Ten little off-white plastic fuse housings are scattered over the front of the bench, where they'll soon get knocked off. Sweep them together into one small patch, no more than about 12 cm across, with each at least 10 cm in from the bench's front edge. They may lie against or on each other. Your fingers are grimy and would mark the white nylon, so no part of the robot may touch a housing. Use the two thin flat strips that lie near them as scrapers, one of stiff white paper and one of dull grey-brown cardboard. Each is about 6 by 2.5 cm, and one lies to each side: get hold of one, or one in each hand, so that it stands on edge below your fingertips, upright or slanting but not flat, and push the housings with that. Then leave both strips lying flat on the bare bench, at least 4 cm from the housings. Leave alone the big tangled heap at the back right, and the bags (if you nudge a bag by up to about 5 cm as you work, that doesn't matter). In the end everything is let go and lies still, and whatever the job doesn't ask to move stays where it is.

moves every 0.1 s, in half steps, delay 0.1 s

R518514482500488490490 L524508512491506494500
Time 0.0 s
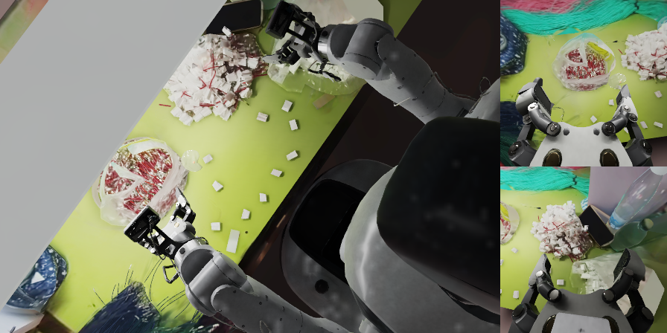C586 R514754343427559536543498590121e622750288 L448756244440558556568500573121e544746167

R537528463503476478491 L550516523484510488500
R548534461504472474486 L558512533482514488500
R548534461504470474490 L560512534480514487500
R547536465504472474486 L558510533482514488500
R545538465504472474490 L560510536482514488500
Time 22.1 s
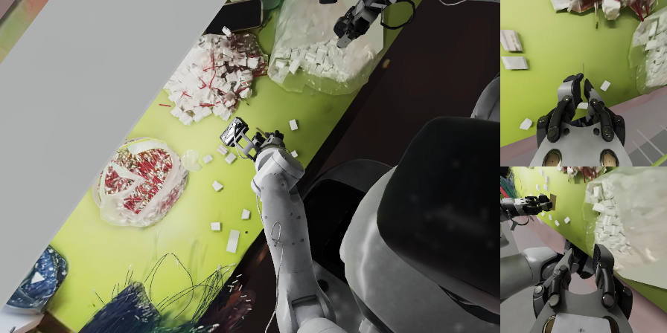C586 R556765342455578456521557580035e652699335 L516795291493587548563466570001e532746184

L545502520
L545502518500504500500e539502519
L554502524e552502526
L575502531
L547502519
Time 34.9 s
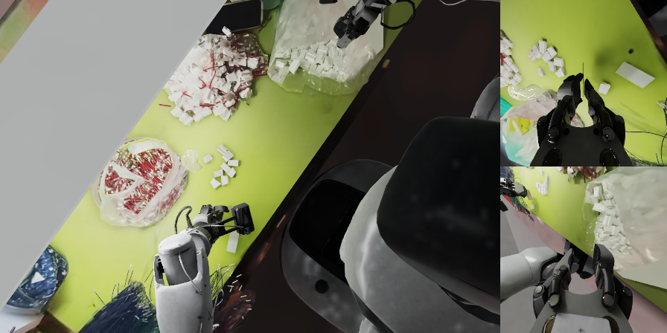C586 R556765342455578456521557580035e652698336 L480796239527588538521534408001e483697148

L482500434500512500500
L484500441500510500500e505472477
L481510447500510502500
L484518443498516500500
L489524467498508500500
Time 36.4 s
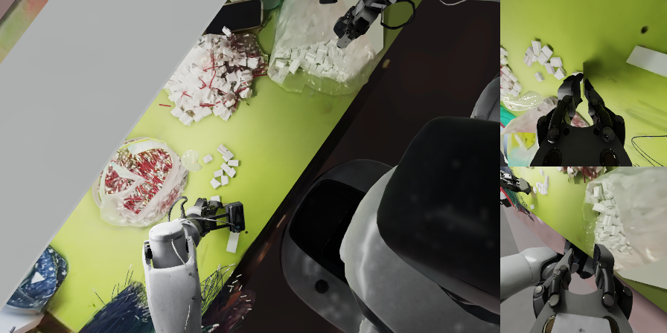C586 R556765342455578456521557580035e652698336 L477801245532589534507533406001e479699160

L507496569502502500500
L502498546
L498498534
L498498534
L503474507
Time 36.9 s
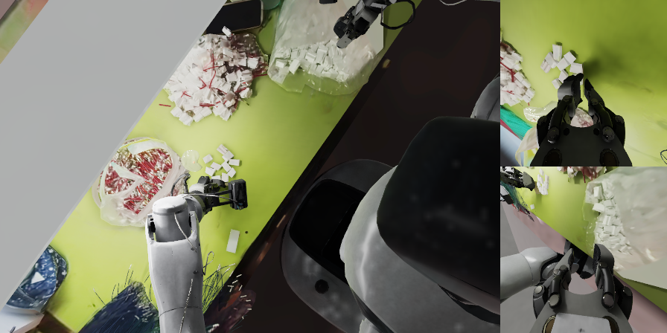C586 R556765342455578456521557580035e652698336 L478801258532588534506534406001e478702169

L503454470
L498466473
L499488494e495484495
L503496503e494490507
hold
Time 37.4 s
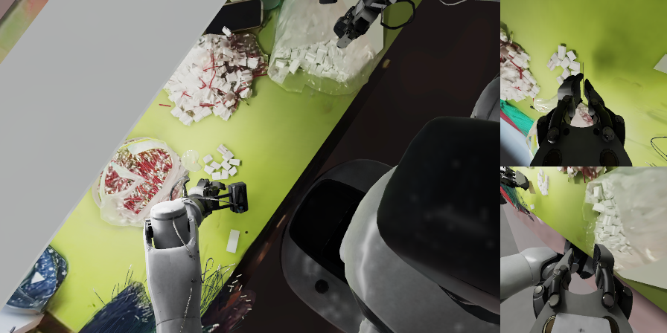C586 R556765342455578456521557580035e652698336 L478795255532588534507534406001e478699166

hold
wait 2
L502500490490488498500
L502502480482474496500
L503500478483470494500
L502500474481470494500
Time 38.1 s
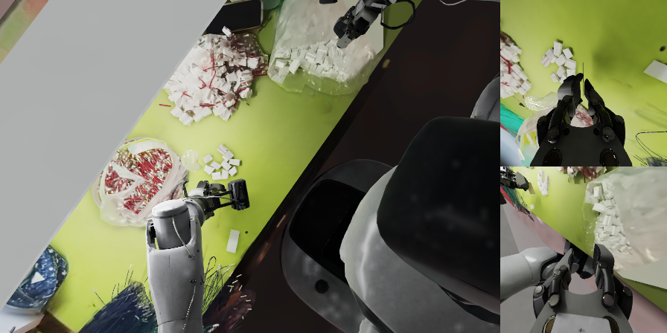C586 R556765342455578456521557580035e652698336 L478795252529591530518526405001e478699165

L501498476481470494500e497488497
L503498478481470492500e491480502
L496500472479472491500
L496502472480472489500
L494502474480472489500
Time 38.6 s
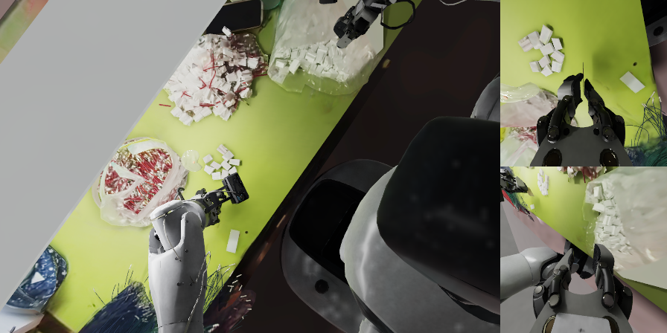C586 R556765342455578456521557580035e652698336 L480795245530593521545506411001e478698164

L495502474480472487500e488472516
L495502474481472485500e485468521
L490502471478472487500
L490502473479474485500
L491502475481474484500
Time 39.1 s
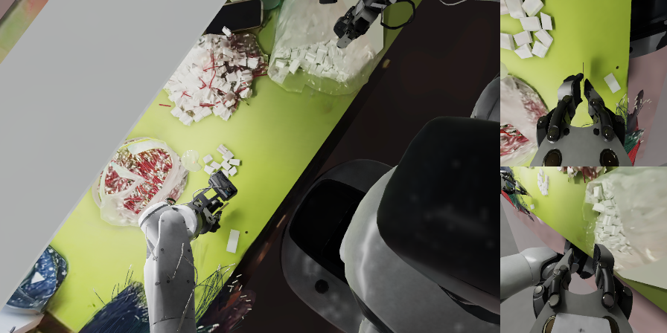C586 R556765342455578456521557580035e652698336 L481795237539591513566482427001e476693167

L490504473483472484500
L492504472484474482500e494482519
L494510474485478482500e495486523
L490514479489484487500
L493514484492486492500
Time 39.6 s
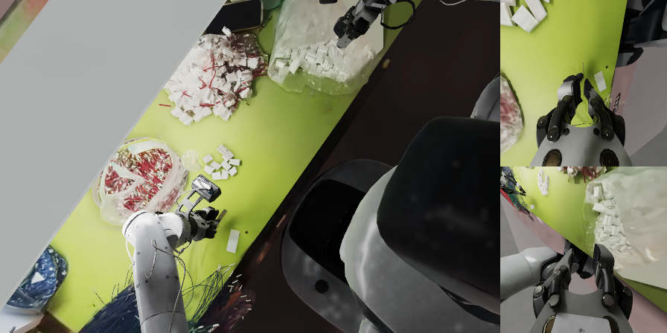C586 R556765342455578456521557580035e652698336 L481796231551585510575461446001e475691172

L489512485491490494500e495476534
L492508490495494495500
L490508490
L491512494e501506504
L495514497e502514498
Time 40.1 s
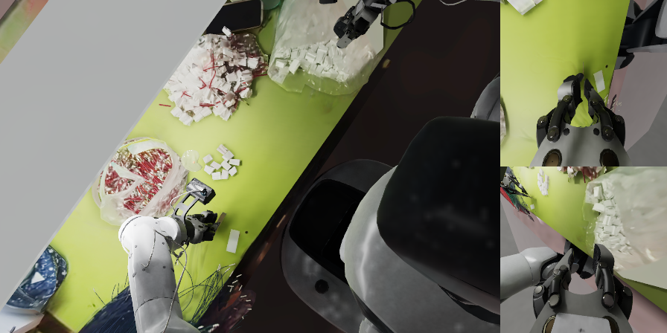C586 R556765342455578456521557580035e652698336 L481798229555583510576456452001e474686180

L498510498e502510498
L498506498
L498502500
L494500499e500506490
L496498501e501508488
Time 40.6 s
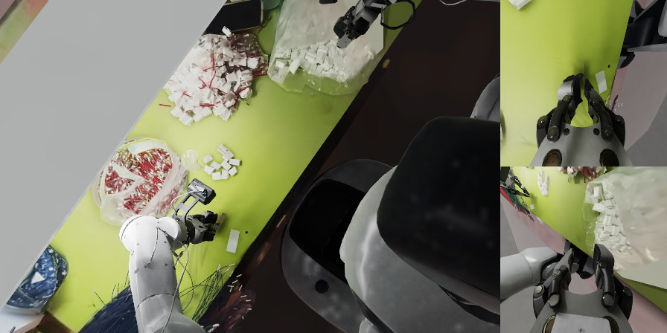C586 R556765342455578456521557580035e652698336 L481800229555583510576455452001e474686181

hold
hold
Le500506492
Le500506490
Le500506490
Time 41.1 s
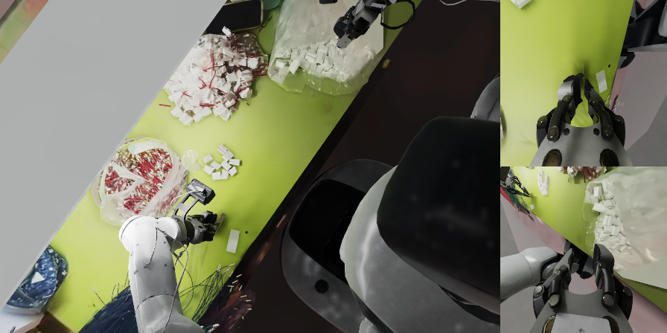C586 R556765342455578456521557580035e652698336 L481800229555583510576455453001e474686181

L498500502500498502516
L498500500500498502516
L493486503500500500511
L487474503
L484442509500500502513
L486418507500500502513
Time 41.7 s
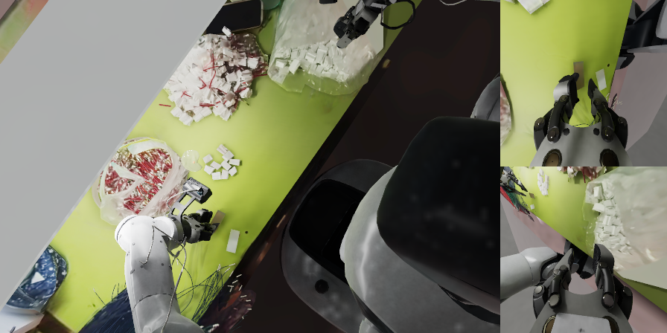C586 R556765342455578456521557580035e652698336 L479796230554583511577456453018e474681183

L487394505500500502525
L491384502501500504519e516370522
L494428501501500504511e517412526
L493478492
L502502492
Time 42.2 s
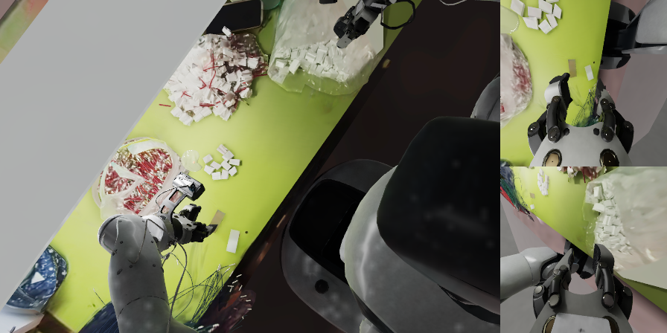C586 R556765342455578456521557580035e652698336 L477774232552584512578458453045e475659186

hold
hold
hold
hold
hold
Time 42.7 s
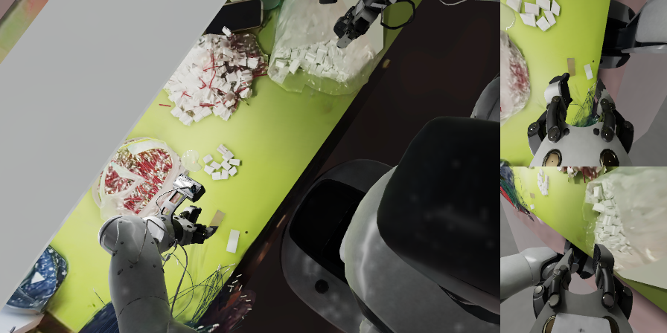C586 R556765342455578456521557580035e652698336 L477775231552584511578458454045e475659186

hold
hold
hold
hold
hold
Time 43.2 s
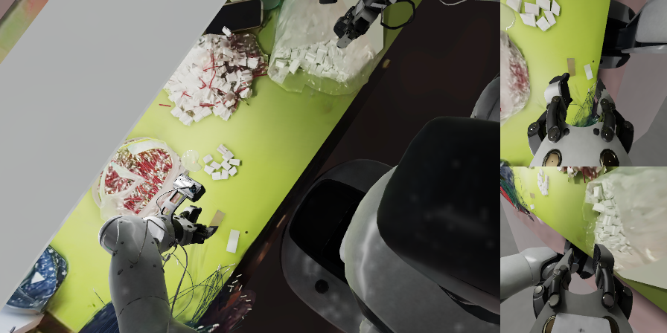C586 R556765342455578456521557580035e652698336 L477775231552584511578458454045e475659186

hold
hold
hold
hold
hold
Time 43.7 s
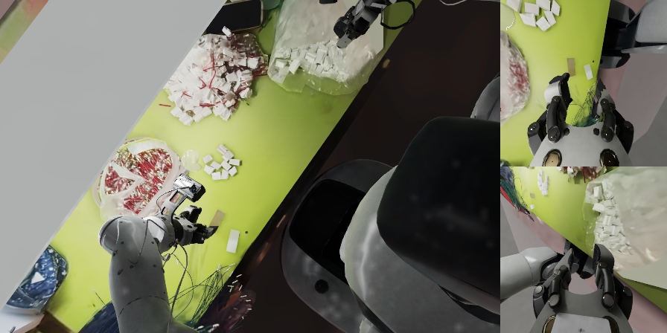C586 R556765342455578456521557580035e652698336 L477775231552584511578458454045e475659186

done
